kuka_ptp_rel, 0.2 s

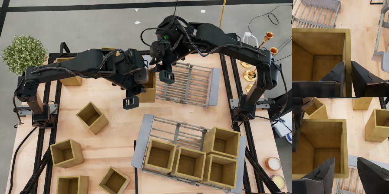R joints -18 100 110 -62 -12 -13, 109 -35 321, 0 63 -78, 100 -1 -1, 25. L joints 7 106 114 -64 4 6, 30 2 296, -2 -57 -82, -100 2 1, 6. Camera -288 1 1034, 36 -1 -93, -4 -100 0

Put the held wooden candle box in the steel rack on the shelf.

R: PTP_REL {A1 1.01, A2 3.28, A3 0.78, A4 2.40, A5 0.46, A6 0.52}
R: GRIP(25.2)
L: GRIP(0.0)
